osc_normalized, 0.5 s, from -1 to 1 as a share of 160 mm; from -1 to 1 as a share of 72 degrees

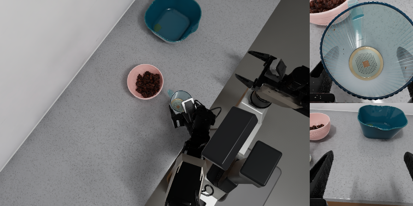R 132 -333 196, 99 6 -15, 7 -100 1, 100. L 242 -103 89, 72 -42 -55, -51 -86 -2, 80. Camera 212 108 1071, 11 -16 -98, -81 -58 0

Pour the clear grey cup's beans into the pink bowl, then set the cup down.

[0.000, 0.000, 0.000, 0.000, 0.000, 0.000, -1.00, 0.001, 0.001, -0.063, -0.016, 0.010, 0.012, 0.23]
